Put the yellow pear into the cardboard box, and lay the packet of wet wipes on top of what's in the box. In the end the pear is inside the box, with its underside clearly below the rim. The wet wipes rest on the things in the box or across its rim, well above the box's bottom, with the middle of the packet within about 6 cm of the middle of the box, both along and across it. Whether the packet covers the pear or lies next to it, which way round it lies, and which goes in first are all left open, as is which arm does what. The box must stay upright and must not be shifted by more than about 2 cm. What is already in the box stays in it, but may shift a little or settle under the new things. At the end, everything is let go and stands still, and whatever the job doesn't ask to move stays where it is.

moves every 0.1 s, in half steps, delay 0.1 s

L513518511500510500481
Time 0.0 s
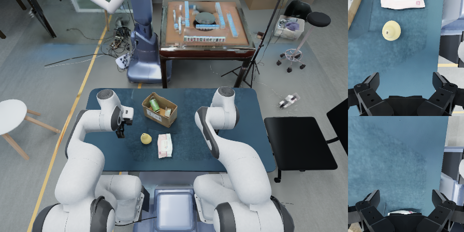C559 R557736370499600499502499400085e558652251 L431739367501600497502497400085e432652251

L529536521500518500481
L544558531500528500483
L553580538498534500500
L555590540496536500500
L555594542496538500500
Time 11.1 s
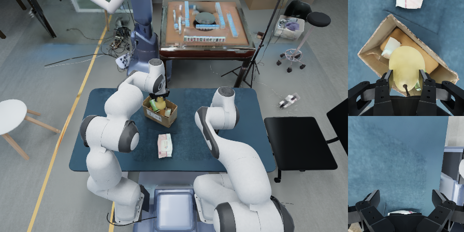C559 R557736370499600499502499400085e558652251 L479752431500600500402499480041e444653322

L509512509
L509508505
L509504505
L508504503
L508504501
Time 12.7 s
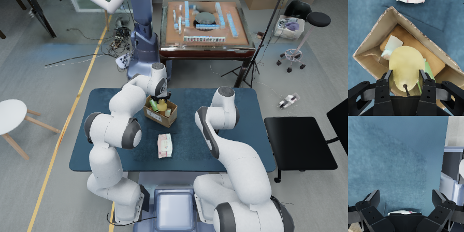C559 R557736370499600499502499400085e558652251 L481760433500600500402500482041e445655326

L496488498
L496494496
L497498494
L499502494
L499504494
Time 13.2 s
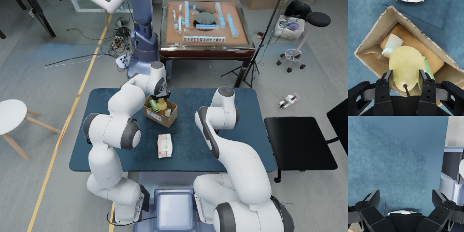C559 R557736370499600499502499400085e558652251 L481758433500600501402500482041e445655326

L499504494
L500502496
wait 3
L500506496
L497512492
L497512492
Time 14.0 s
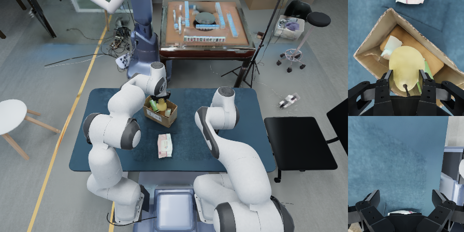C559 R557736370499600499502499400085e558652251 L481759432500600500402500483041e445655326

L497514492
L497514494
L498512496
L498512496
L497512494
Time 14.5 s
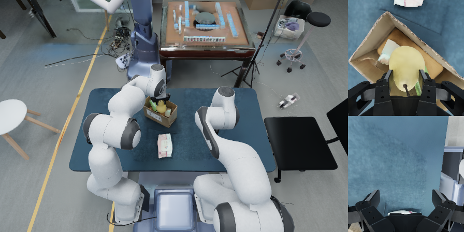C559 R557736370499600499502499400085e558652251 L480761430499600498402499483041e445655326

L498510496
L497510494
L498512496
L498510496
L500512498
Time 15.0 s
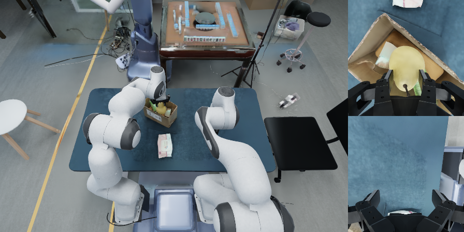C559 R557736370499600499502499400085e558652251 L480764429499600498402499483041e445655325

L500512500
L500512500
L500514502
L500516504
L501514506
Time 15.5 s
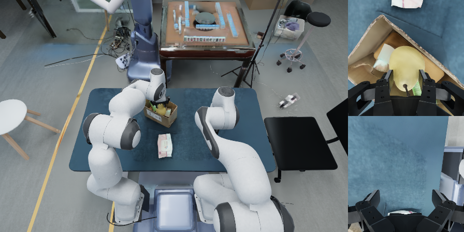C559 R557736370499600499502499400085e558652251 L479767427499600498402499483041e445655325

L501516508
L501520510
L501520510
L503524512
L503526512
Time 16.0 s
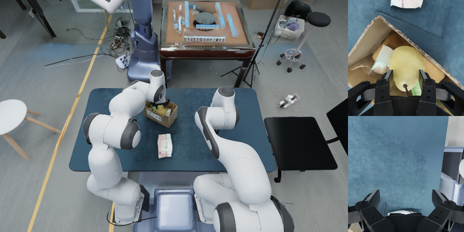C559 R557736370499600499502499400085e558652251 L479769427499600499402499483041e445655325

L503526512
L503530512
L502534514
L502534514
L500500500
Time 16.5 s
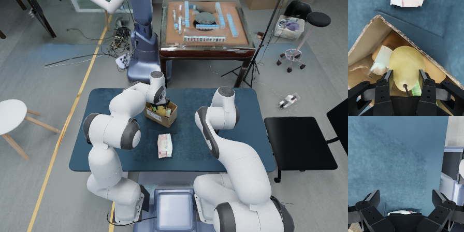C559 R557736370499600499502499400085e558652251 L479770427500600500401500483041e445655326

L500500500
hold
hold
L500498500500500500518
L500498500500500500518
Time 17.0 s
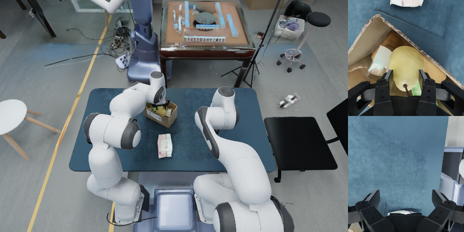C559 R557736370499600499502499400085e558652251 L479771427500600500401500483040e445655326

L500498500500500500518
L500498500500500500509
hold
hold
hold
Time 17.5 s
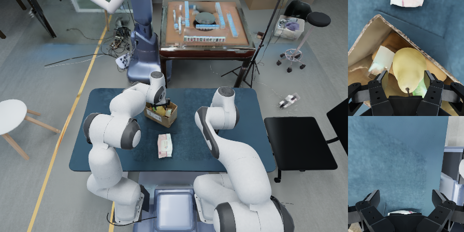C559 R557736370499600499502499400085e558652251 L479771427500600500401500483058e445655325

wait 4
L500476500
L500452500500502500500
L502416486500506500460
L505388473500508500460
L510408448502510500460
L512440428502508500460
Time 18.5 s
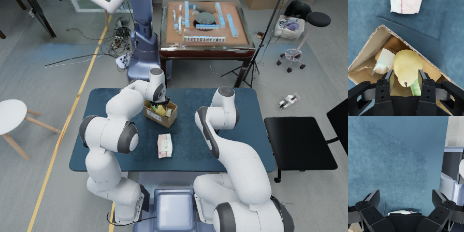C559 R557736370499600499502499400085e558652251 L479760424499600499401499485032e443652320

L514478412502508500476
L512504398500508500487
L512512396500506498500
L514510400502506498500
L517506401504504496500
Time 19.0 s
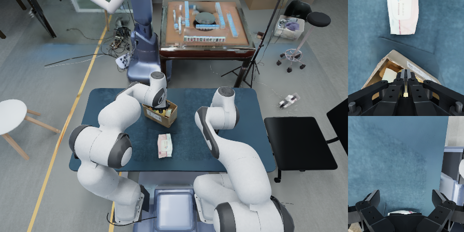C559 R557736370499600499502499400085e558652251 L481755408498600498400498491001e440647306

L521504401505504495499
L523502401505502495499
L524500398505500493499
L524500398503498494499
L526498400503498492499
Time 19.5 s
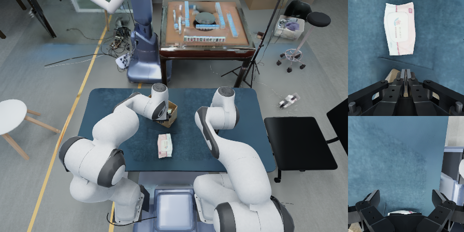C559 R557736370499600499502499400085e558652251 L483757389496600499400496497001e437644293

L529512404503498490499
L531528408503498490499
L530536414503498490499
L527558438501498490499
L524574463501498488499
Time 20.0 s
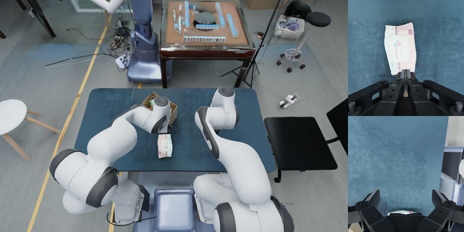C559 R557736370499600499502499400085e558652251 L484761373495600500400495501001e434644282

L522586481501498488499
L523596493499496488499
L526604499497496490499
L529604505495496491499
L529584509495496493499
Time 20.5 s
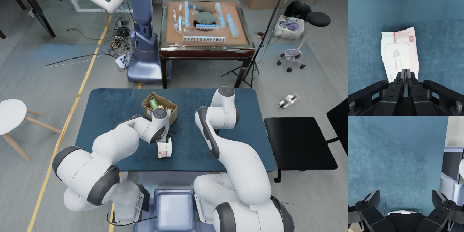C559 R557736370499600499502499400085e558652251 L484775368497600503400497503001e435644285

L527576511495496495499
L526564513497496494499
L524558513497494494499
L522552514500494496499
L518546514500494496499
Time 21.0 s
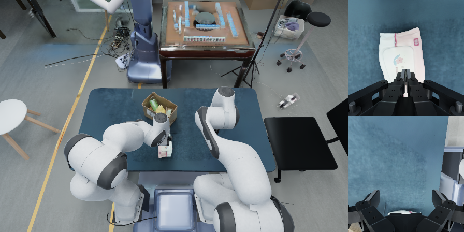C559 R557736370499600499502499400085e558652251 L485785367498600501400498504001e440645294

L518542514500494496499
L516538514500494498499
L514536514500494498499
L514536514500494498499
L514536516502494498499
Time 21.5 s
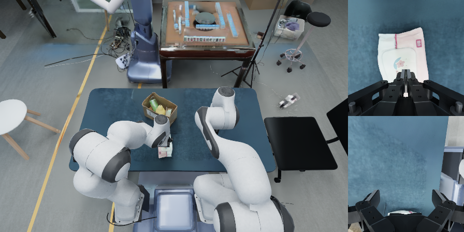C559 R557736370499600499502499400085e558652251 L486791367499600500400499504001e442646300

L512530517502494498499
L512526517500494498499
L512520515500494498499
L512518517500492498499
L512516519502492498499
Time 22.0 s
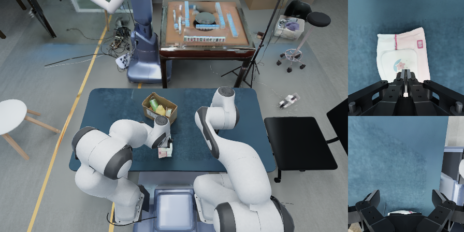C559 R557736370499600499502499400085e558652251 L486793367499600500400499504001e443646302

L512516519502494498499
L510516517
L508512513
L505508511
L503502510
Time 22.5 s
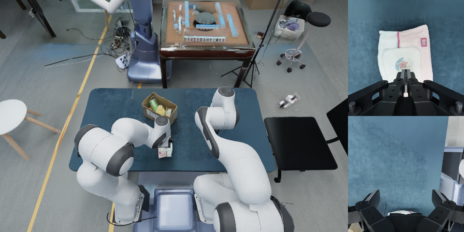C559 R557736370499600499502499400085e558652251 L487795368500600501400500502001e444647305

L501498506
L498494502
L498494498
L498496496
L498496496
